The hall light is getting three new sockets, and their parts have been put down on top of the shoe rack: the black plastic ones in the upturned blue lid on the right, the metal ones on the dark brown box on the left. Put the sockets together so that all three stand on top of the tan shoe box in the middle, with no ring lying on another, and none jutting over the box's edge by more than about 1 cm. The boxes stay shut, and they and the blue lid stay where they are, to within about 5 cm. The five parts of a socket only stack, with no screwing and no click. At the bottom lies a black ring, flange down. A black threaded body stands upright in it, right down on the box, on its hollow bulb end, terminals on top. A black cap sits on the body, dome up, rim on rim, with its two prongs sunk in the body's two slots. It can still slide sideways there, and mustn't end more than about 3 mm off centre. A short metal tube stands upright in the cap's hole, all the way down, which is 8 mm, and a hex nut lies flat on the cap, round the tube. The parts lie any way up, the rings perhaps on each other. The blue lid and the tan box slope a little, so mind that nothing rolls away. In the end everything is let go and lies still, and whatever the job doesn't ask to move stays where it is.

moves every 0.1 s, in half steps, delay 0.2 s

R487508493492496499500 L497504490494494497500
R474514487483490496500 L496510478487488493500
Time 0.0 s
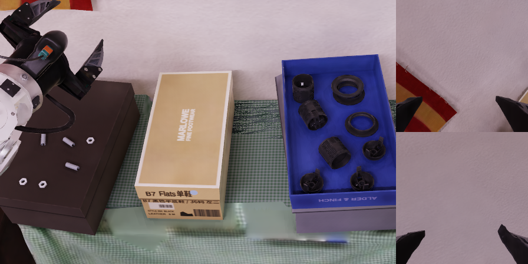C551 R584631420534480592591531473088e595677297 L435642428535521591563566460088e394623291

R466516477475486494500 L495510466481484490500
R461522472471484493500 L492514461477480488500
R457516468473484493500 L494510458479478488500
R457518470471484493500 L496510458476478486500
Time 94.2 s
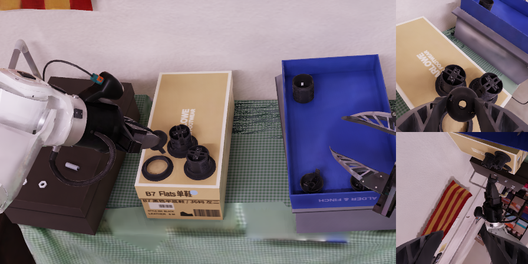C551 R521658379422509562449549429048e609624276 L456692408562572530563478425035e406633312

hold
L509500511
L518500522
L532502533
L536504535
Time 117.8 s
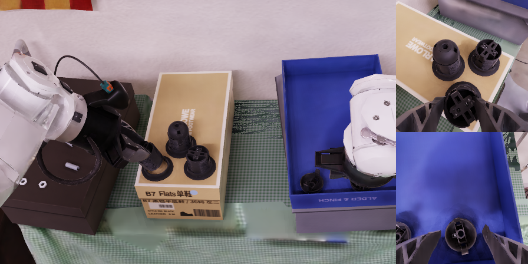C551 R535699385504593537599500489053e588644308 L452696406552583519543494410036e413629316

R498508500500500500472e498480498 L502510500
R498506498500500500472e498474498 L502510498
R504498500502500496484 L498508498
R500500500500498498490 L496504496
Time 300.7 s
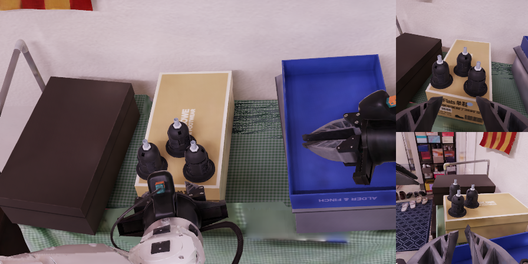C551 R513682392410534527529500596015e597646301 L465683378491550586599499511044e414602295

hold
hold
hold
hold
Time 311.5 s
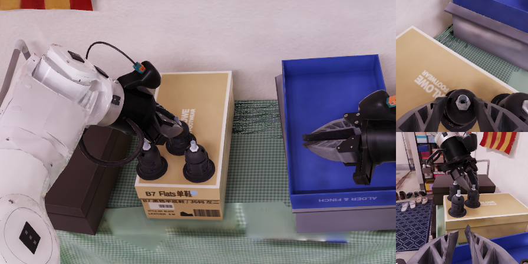C551 R513682392410534527529500596015e597646301 L464697418555579529551495414034e428629323

L496500502
hold
hold
hold
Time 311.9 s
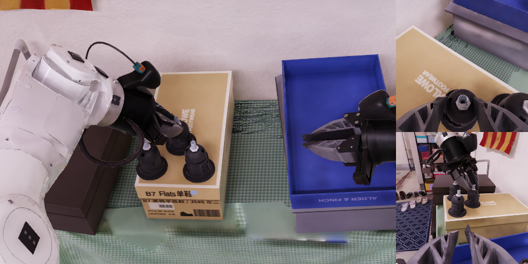C551 R513682392410534527529500596015e597646301 L464697418554579529552496415034e428628323

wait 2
L500498500500498500490
L500498500500496500490
L500498500500494500490
L502500500500494500490
L502500500
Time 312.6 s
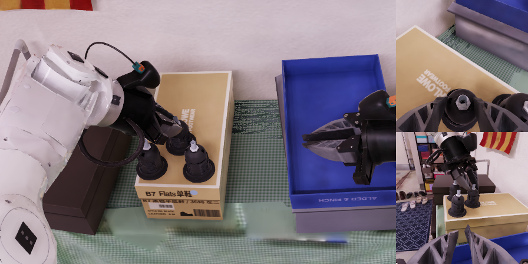C551 R513682392410534527529500596015e597646301 L463697418553579530554496416034e427628322

L500498500
L500498502
L500500502
L500500502
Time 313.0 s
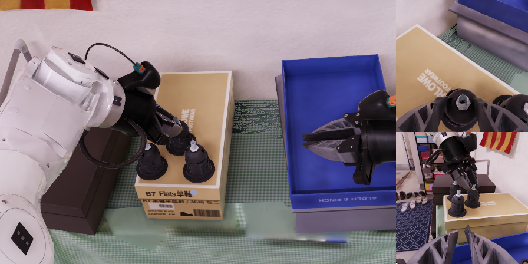C551 R513682392410534527529500596015e597646301 L463697419553579531555496417034e427627322

L500500504
hold
hold
hold
hold
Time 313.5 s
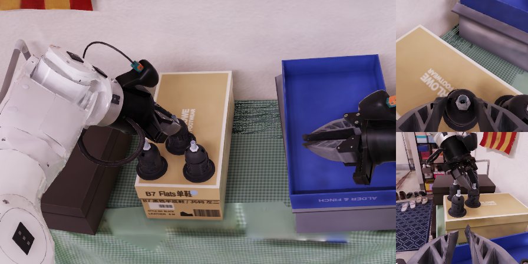C551 R513682392410534527529500596015e597646301 L463697419553579532556496417034e427627322

hold
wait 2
L500494502
L500488502
L500478502498500502490
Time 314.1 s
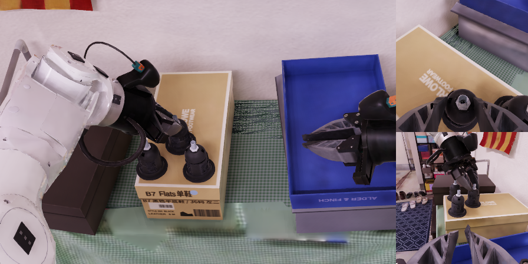C551 R513682392410534527529500596015e597646301 L463697419553579531556495417034e428627322

L498470500499500506490
L492456501498500516490
L487448495492500523490
L483462494493500527490
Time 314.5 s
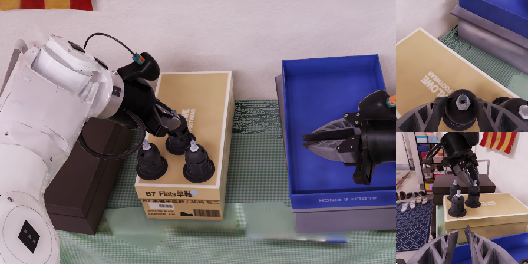C551 R513682392410534527529500596015e597646301 L462692418549582529556495417034e430626323

L477486492495500527490
L481496492494500521490
L487502495497500514490
L492508497499500510490
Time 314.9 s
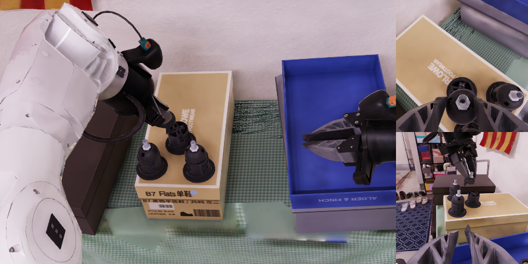C551 R513682392410534527529500596015e597646301 L459688416534591523556500417034e436623323

L489514495497500508490
L490510497497500508490
L492512497497500508490
L492514497499500506490
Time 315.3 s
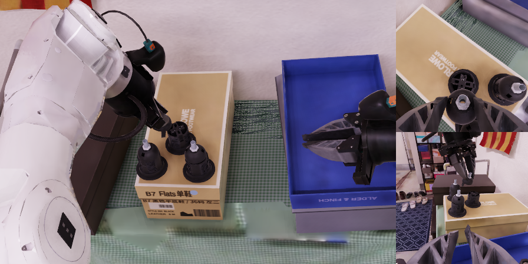C551 R513682392410534527529500596015e597646301 L457690416529593522556502417034e438623323

L494508497
L494504499
L494498503
L494498501
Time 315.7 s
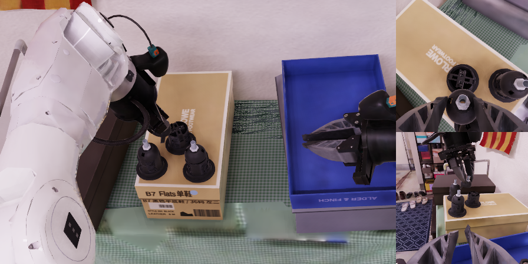C551 R513682392410534527529500596015e597646301 L457692415526594521556503417034e439623324

L494498501
L494498501
L496498502
hold
hold
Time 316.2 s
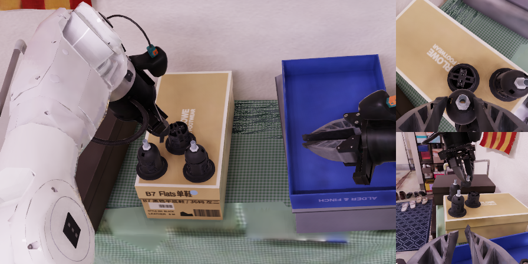C551 R513682392410534527529500596015e597646301 L457691415526594521556503417034e439623324

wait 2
L509502505
L519502512
L526506515
L526508513
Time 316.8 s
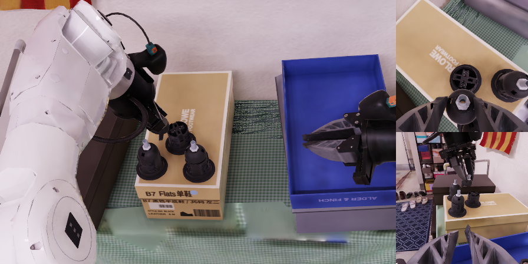C551 R513682392410534527529500596015e597646301 L457691417526594522556504418034e440625324

L521508512
L519506508
L515508507
L515508507
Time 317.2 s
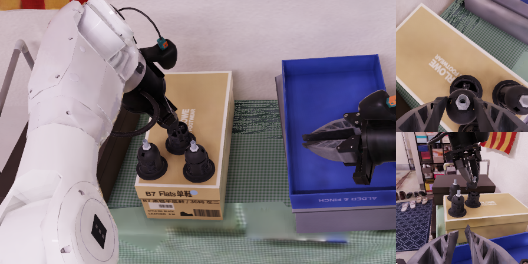C551 R513682392410534527529500596015e597646301 L461692419526594522556504417034e444630327

L515508505
L510512503
L506512501e506512503
L504508500
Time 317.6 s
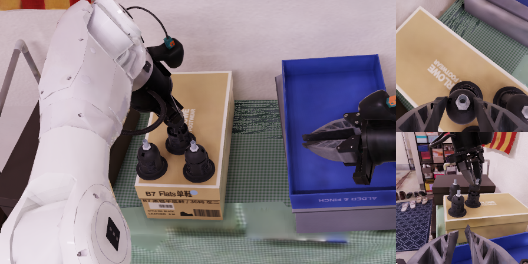C551 R513682392410534527529500596015e597646301 L463693420526594522556504417034e446633328

hold
hold
hold
hold
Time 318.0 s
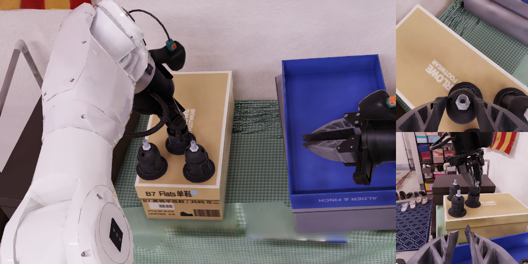C551 R513682392410534527529500596015e597646301 L463694420526594521556503417034e446633328

L504500500
L506504501
L506504501e506510503
L506504499
L504506500
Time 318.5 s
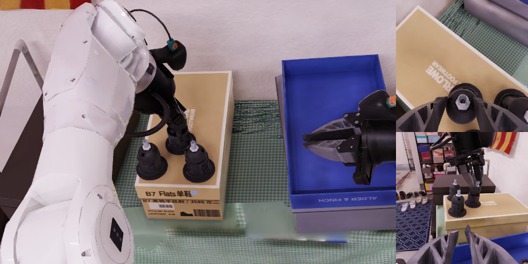C551 R513682392410534527529500596015e597646301 L464694420526594522556504417034e446633328

L504504502
L504504500500500498490
L502506498500498496490
L500504498501498492490
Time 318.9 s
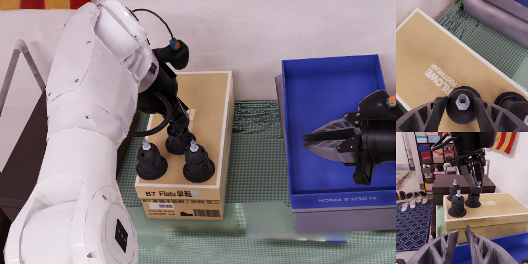C551 R513682392410534527529500596015e597646301 L465695421526594522556504417034e446633328

L500504498503500490490
L500504496503500490490
L499504494501498488490
L499504494501498488490
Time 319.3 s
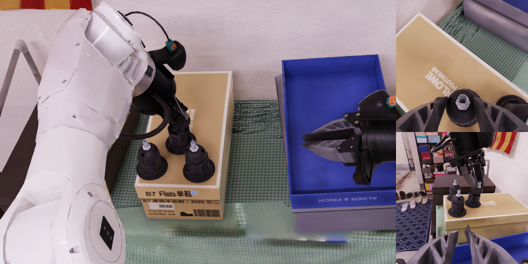C551 R513682392410534527529500596015e597646301 L465695421531592525557503418034e443630327

L498504496503500488490
L498504496503500488490
L498506496503498488490
L498506496503498490490
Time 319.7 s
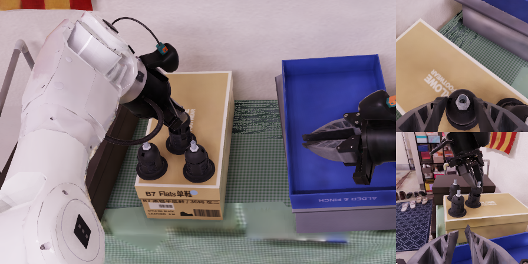C551 R513682392410534527529500596015e597646301 L465694421539588527557500418034e438628325

L497506494503500490490
L497506494503500488490
L495506494501498488490
L495508494501498488490
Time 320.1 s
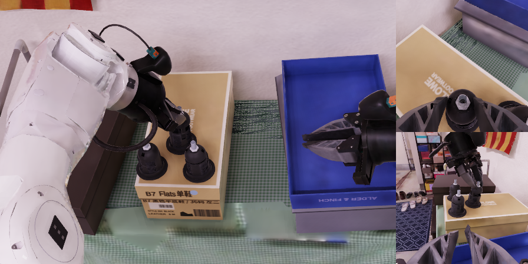C551 R513682392410534527529500596015e597646301 L465694421546583531557499418034e434627324

L497508494503500488490
L495508492501500492490
L493508493
L495508494
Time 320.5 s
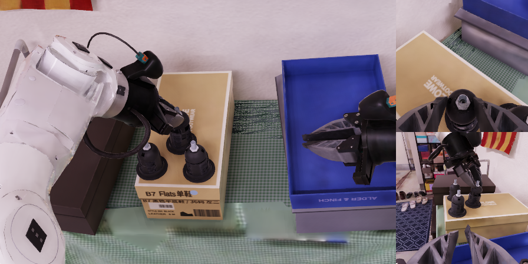C551 R513682392410534527529500596015e597646301 L464694421552579533557497418034e430627323

L498508496
L498508496
L498508496
L500508496
L500508496
L500508496
L500506496
L500506496
L500506496
L500506498
L500506498
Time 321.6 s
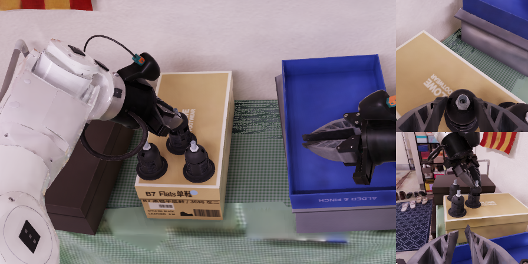C551 R513682392410534527529500596015e597646301 L464695421552578533557496418034e429626322

L500506498
L500506498
L498506498
L498500498
L500494498498500502490
L500490500495500513490
L500488502492500521490
L504490504491502529490
L509494507489504533490
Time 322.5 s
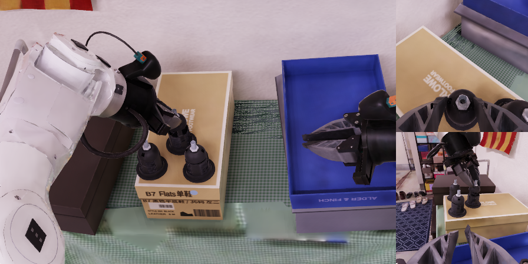C551 R513682392410534527529500596015e597646301 L463694419546584529558496419034e433627324

L513494509491504531490
L513496509495504527490
L509496505499502514490
L509496507
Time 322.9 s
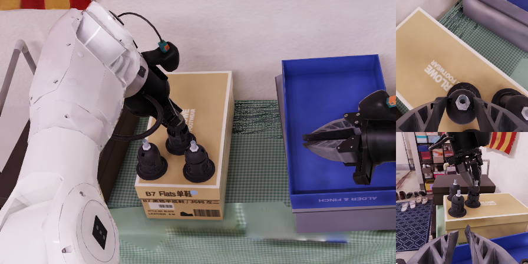C551 R513682392410534527529500596015e597646301 L463694419527594520557502418034e444631327

L504492504e502506502
L502490504
L504492504
L502492504e504506502
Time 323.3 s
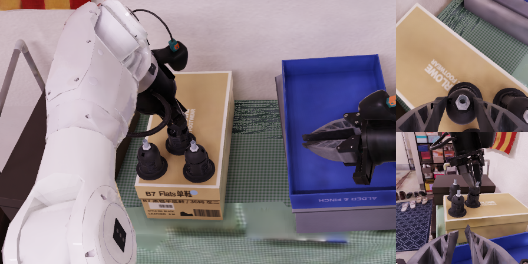C551 R513682392410534527529500596015e597646301 L464695420525595521556503418034e447633328

L500494504
L500494502e504508502
L502496500
L504498500e502508502
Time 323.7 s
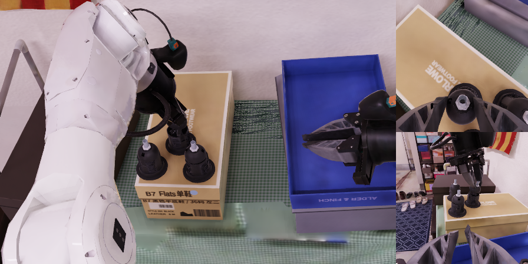C551 R513682392410534527529500596015e597646301 L463694420525594521557504418034e447633328

Le502512504
Le502512504
Le502512504
Le504512504
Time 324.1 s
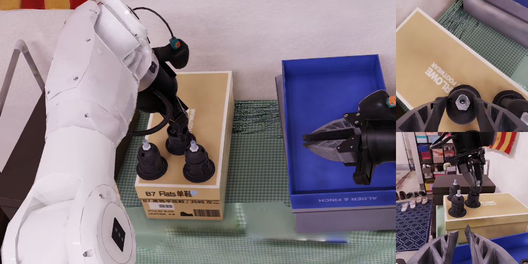C551 R513682392410534527529500596015e597646301 L464694420525594522556504417034e447633328

Le504512504
Le504512504
Le504512504
Le504512504
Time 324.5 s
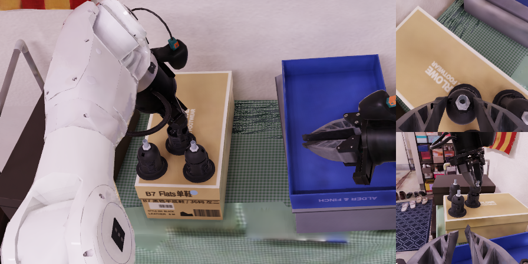C551 R513682392410534527529500596015e597646301 L464694420525594522557504418034e446633328

Le504512504
Le504512504
L500502500e502510504
L500504500e502508502
L502504500e502508502
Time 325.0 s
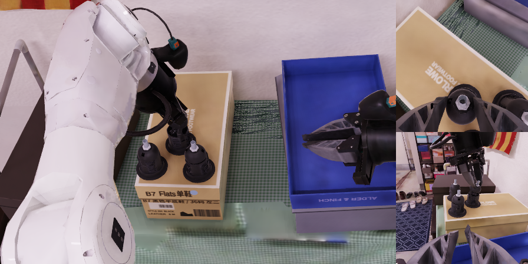C551 R513682392410534527529500596015e597646301 L464694420525594522557504418034e446633328

L500504500
L502506500
L502506500
hold
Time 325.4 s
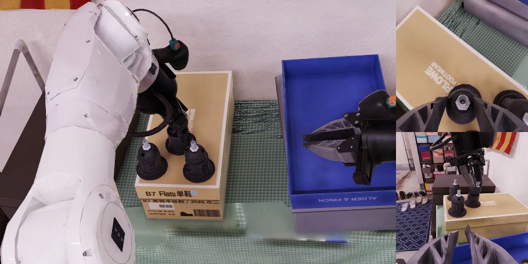C551 R513682392410534527529500596015e597646301 L464695420525594522557504418034e446633328

L502502502e504512504
L504502502e504514504
L504504500
L504502500
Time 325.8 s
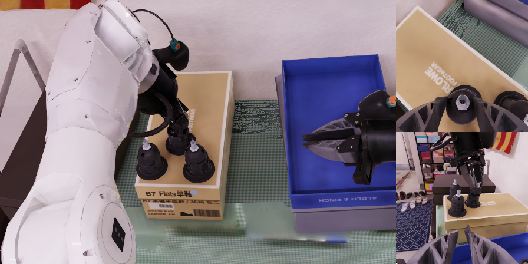C551 R513682392410534527529500596015e597646301 L464695420525594522557504418034e447633328

L500502500
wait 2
L500502500500500496490
L500502500501500494490
L498500500503500492490
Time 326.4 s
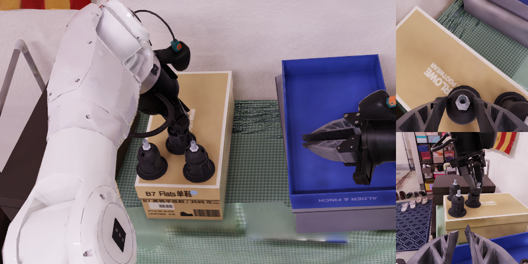C551 R513682392410534527529500596015e597646301 L465695420526594522556503417034e446633328

L498496498503500490490
L496494500503498490490
L496496500503498492490
L496496500505500491490
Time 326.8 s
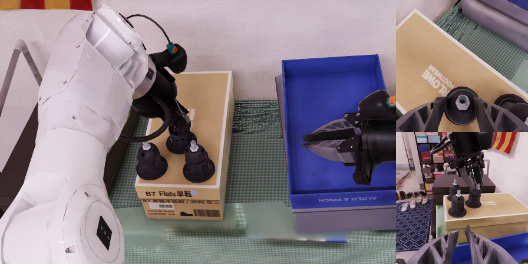C551 R513682392410534527529500596015e597646301 L465696420531592523557501418034e443631327

L498494500505500489490
L496494500503498490490
L496496500503498490490
L496496500505500489490
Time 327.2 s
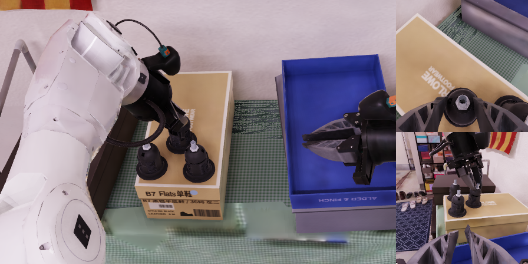C551 R513682392410534527529500596015e597646301 L465696420537589526557500418034e439629326

L496496500505500489490
L496496500503500494490
L498496500
L500496502
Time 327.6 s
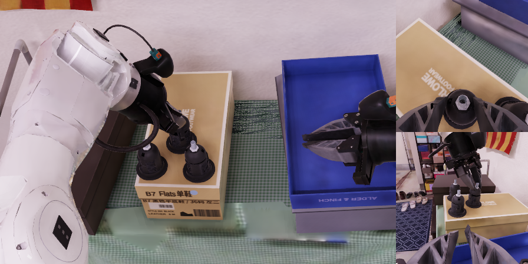C551 R513682392410534527529500596015e597646301 L464696420542586528557499418034e435628325

L500496502
hold
hold
hold
hold
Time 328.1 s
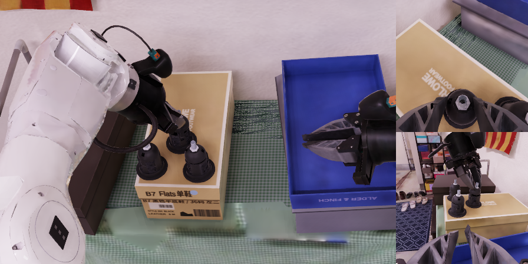C551 R513682392410534527529500596015e597646301 L464696420542586528557499418034e435627324

hold
L498500500500498498490
L498500500501498494490
L498500500503500492490
L496502500503500492490
L496502500503498492490
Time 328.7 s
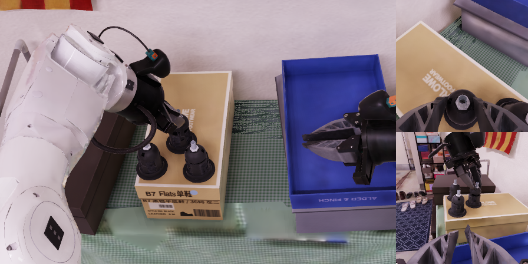C551 R513682392410534527529500596015e597646301 L464695420545584529557498418034e433627324

L498502498503498492490
L498502498503500490490
L498502498503500490490
L496504498
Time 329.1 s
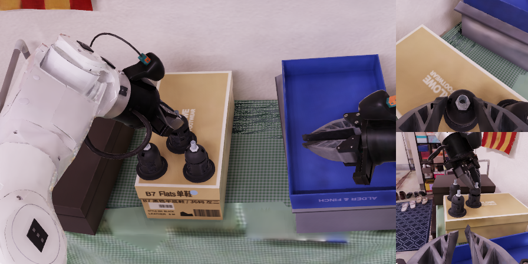C551 R513682392410534527529500596015e597646301 L464695420550580532557497418034e430627323

L498508498
L500504500
hold
hold
